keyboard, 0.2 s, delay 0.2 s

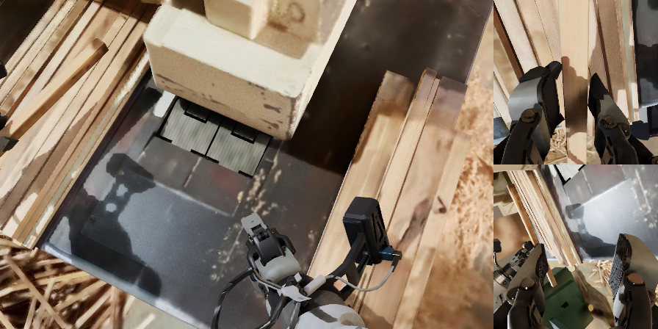R 15 543 99, -28 70 65, 35 71 -61, 59. L -390 656 282, 27 93 23, 79 -8 -61, 22. Camera 764, 0 94 34, 100 0 0

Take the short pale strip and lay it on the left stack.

L> d10 f6 w28 i1 q3 j1 x22
